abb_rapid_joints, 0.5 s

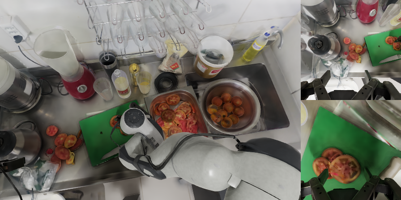R joints 56 34 -7 -116 15 161 83, 433 185 267, 12 16 -98, -71 -68 -20, 88. L joints 28 -39 14 -151 0 124 40, 313 552 567, 26 -1 -97, 0 -100 1, 88. Camera 222 97 1207, 35 -5 -94, -16 -99 0
T_ROB_R: MoveAbsJ [56.1,34.2,-6.7,-115.9,14.7,161.1,83.3], vmax, fine, tool0;
T_ROB_R: g_MoveTo 87.8;
T_ROB_L: MoveAbsJ [27.6,-39.4,14.3,-151.1,-0.1,123.6,39.6], vmax, fine, tool0;
T_ROB_L: g_MoveTo 87.8;

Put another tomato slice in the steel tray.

T_ROB_R: MoveAbsJ [56.0,35.5,-6.5,-114.9,15.4,161.6,82.3], vmax, fine, tool0;
T_ROB_L: g_MoveTo 87.3;
